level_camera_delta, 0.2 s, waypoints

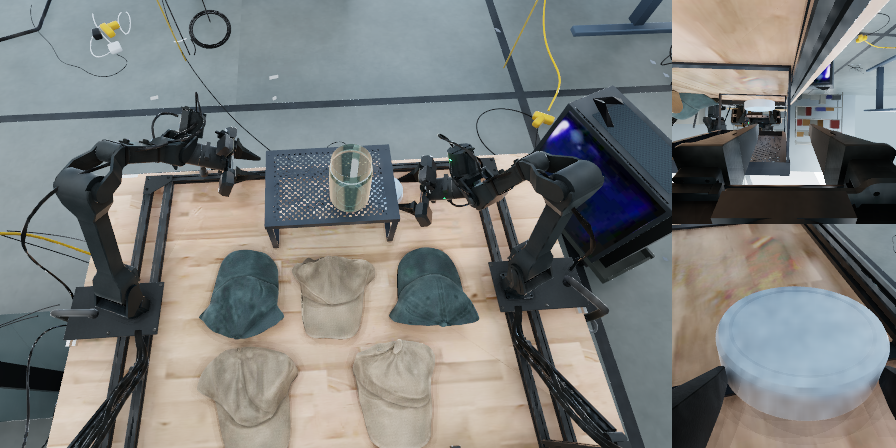R 168 897 534, -87 46 17, 19 -1 98, 77. L -216 863 595, 90 43 5, -7 3 100, 51. Camera 940, 0 90 44, 100 0 0

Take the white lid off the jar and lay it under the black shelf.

R477510498501494509495 L500500500500500500499
